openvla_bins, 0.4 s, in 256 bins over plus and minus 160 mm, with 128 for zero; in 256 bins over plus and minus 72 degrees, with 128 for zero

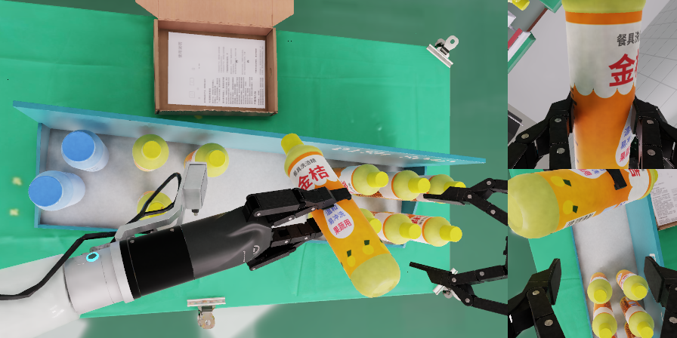R 189 69 483, -64 -7 76, 24 -97 11, 72. L 98 47 520, 93 -24 27, 4 -66 -75, 45. Camera 889, 26 -3 -96

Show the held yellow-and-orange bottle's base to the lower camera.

125 129 127 126 137 128 170 128 128 128 101 135 120 75
